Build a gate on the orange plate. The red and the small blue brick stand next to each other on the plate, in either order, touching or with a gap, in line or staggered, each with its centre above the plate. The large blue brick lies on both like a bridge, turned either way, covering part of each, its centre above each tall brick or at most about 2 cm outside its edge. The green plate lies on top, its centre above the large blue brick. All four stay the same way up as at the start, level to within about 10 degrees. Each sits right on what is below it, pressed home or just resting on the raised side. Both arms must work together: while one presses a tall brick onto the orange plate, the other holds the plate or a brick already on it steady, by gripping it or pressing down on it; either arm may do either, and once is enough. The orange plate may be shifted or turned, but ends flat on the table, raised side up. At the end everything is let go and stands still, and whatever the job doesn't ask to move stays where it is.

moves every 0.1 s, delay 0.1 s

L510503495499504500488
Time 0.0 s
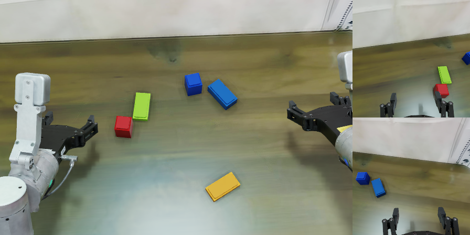C564 R562676343485559579598497521070e596667222 L451681337510558581599497489070e429671212

L519506491499508501488
L528509486498511501491
L531510483497513501500
L531509484498513501500e476488502
L531508484498513502500e474486505
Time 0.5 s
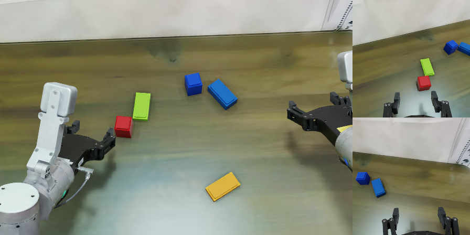C564 R562676343485559579598497521070e596667222 L463684332523560577596497474058e424669211

L531508482498514503500
L529505484498513502500
L529506484498513502500
L531506484499514502500
L530506485499513502500e485490515
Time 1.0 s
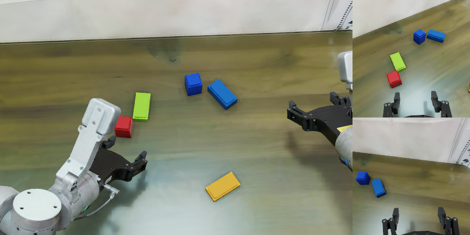C564 R562676343485559579598497521070e596667222 L479688324538564567588498452058e415665214

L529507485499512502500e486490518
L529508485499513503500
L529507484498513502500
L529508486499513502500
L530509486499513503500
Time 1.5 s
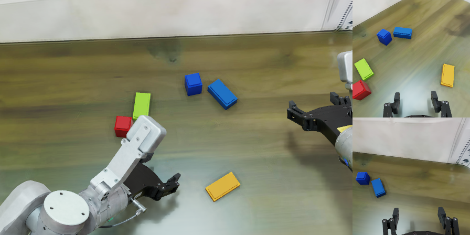C564 R562676343485559579598497521070e596667222 L495692316551566555575498433058e411661222

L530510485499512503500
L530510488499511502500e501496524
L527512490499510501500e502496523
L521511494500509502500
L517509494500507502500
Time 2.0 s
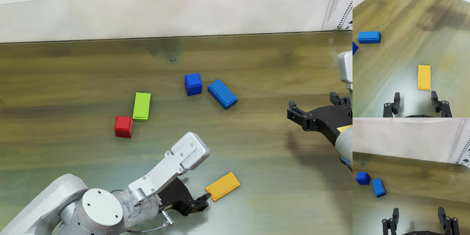C564 R562676343485559579598497521070e596667222 L509697310558569543560499420058e411660232

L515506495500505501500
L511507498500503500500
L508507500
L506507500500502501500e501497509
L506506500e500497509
